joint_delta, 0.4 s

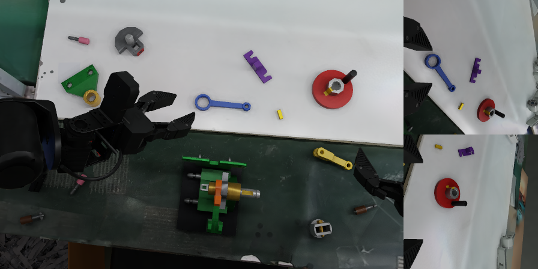R joints 29 -11 -34 -156 -6 69 43, 369 -335 116, 77 23 -60, 29 -96 0, 108. L joints -24 61 -32 -133 89 51 24, 400 72 105, 46 -55 -69, -65 -75 16, 51. Camera 203 9 893, 18 2 -98, 9 -100 0

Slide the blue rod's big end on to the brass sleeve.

L478470452506395527479501
